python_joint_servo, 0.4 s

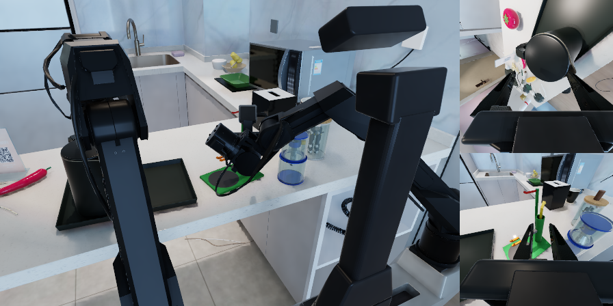R joints 60 138 -106 20 -84 51, 379 0 174, 90 -43 -12, -43 -90 2, 29. L joints 4 111 -111 54 9 75, 430 390 234, 54 21 -82, -76 -31 -57, 101. Camera -278 333 533, 80 -34 -49, -39 -92 0
right.servo_j([1.041, 2.402, -1.846, 0.344, -1.474, 0.896])
right.gripper.move(0.029)
left.servo_j([0.072, 1.931, -1.937, 0.935, 0.157, 1.304])
left.gripper.move(0.101)

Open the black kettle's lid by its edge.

right.servo_j([0.958, 2.406, -1.647, -0.247, -1.443, 0.523])
right.gripper.move(0.028)
left.servo_j([0.081, 1.934, -1.934, 0.934, 0.151, 1.307])
